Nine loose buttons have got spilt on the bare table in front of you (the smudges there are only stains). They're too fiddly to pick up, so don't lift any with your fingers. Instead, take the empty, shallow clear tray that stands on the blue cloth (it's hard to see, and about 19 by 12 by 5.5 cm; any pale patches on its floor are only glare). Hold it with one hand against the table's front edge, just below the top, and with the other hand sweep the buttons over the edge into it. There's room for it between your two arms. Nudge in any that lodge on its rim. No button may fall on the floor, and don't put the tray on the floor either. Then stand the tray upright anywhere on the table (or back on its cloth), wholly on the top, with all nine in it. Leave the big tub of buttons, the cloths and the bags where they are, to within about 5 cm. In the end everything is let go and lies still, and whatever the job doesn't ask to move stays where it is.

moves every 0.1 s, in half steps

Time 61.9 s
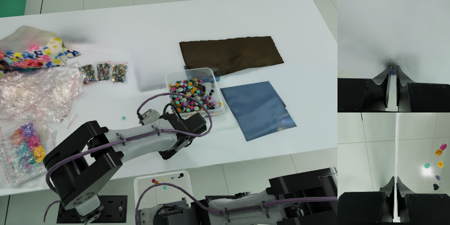C566 R503712255452587512491482598002 L501701302478594527577499564009

R499498508 L539502412489526502500
R500498506 L530502419489524502500
R500498506 L528502412488526504500
R499498508 L525502409488526504500
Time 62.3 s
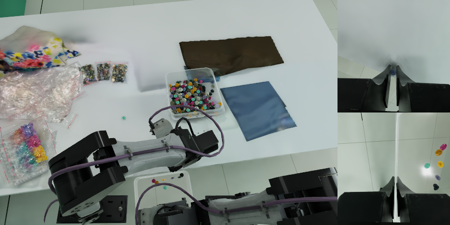C566 R503712255452587512491482598002 L508701292483594530585499553009

R499498508 L519502415488524504500
R500498506 L495500466495512507500
R500498506 L472496520504498512500
R499498508 L460494554512490513500
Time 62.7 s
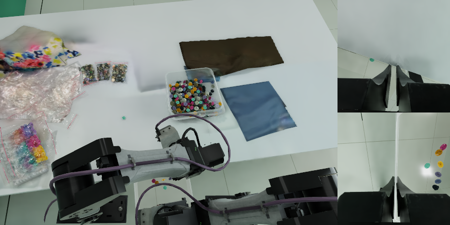C566 R503712255452587512491482598002 L510701287485594530588499548009

R500498506 L462492555514492513500
R500498506 L448492577519488517500
R499498508 L436492592521482518500
R499498508 L439492583514484515500
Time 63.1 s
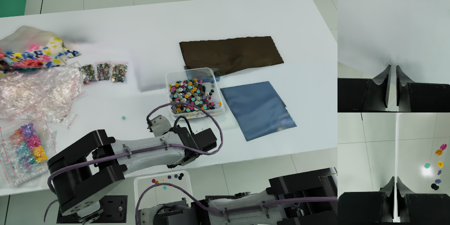C566 R503712255452587512491482598002 L503700299477590536582498558009

R500498506 L456496554508492513500
R500498506 L455496550506494513500
R500498506 L453496551505492510500
R500498506 L444494563507488511500
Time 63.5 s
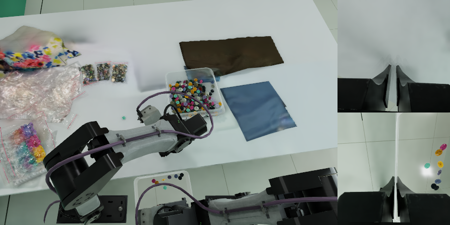C566 R503712255452587512491482598002 L495699309470588537575498566009

R499498508 L454496552505492510500
R500498506 L454496547505494510500
R500498506 L449494548505492510500
R500498506 L439494555505488510500
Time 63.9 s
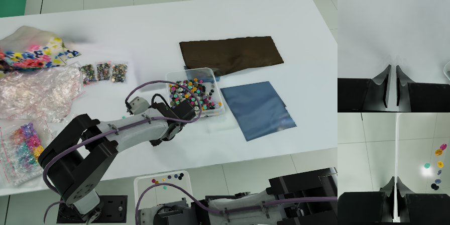C566 R503712255452587512491482598002 L486698318463585537569499573009

R499498508 L448494545505490510500
R499498508 L448494541505492510500
R499498508 L444494540505492510500
R500498506 L433494547505488510500
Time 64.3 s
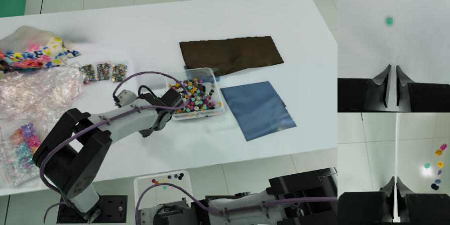C566 R503712255452587512491482598002 L476698325456583535561498579009

R500498506 L443494537503490510500
R499498508 L443496531500490506500
R499498508 L437498529498488506500
R500498506 L430498531497486503500
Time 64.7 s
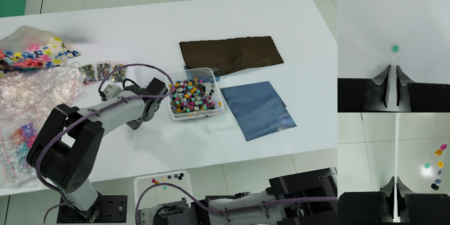C566 R503712255452587512491482598002 L465697330450581531551499586009

R500498506 L427504534498482495500
R499498508 L432508538498480487500
R499498508 L456508529498488487500
R500498506 L481514517495492473500
